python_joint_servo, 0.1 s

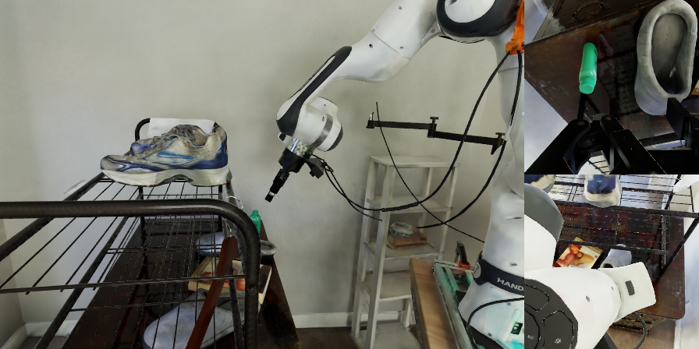R joints 0 15 -17 -129 52 161 -71, 589 -182 187, 43 8 -90, -16 99 1, 51. Camera 301 677 512, 34 -90 -27, -93 -36 5
arm.servo_j([0.005, 0.257, -0.300, -2.254, 0.913, 2.808, -1.248])
arm.gripper.move(0.051)

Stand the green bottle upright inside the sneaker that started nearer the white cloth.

arm.servo_j([-0.051, 0.384, -0.287, -2.124, 0.949, 2.763, -1.296])
arm.gripper.move(0.050)
